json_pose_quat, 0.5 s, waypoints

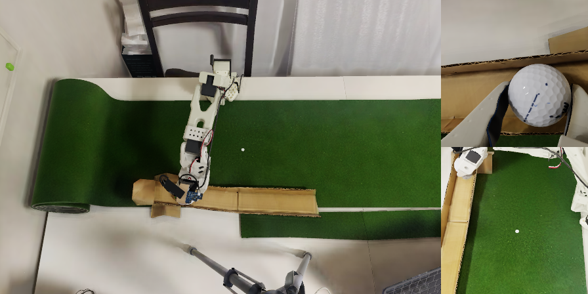R 313 -67 62, 50 -7 -86, -15 -99 0, 42. Camera 457 19 834, -33 -2 -94, -3 100 -1
{"arm": {"position": [0.313, -0.067, 0.062], "rotation": [0.018, 0.962, -0.074, 0.262], "gripper": 0.042}}

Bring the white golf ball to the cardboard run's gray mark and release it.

{"arm": {"position": [0.314, -0.067, 0.056], "rotation": [0.018, 0.962, -0.074, 0.263], "gripper": 0.022}}
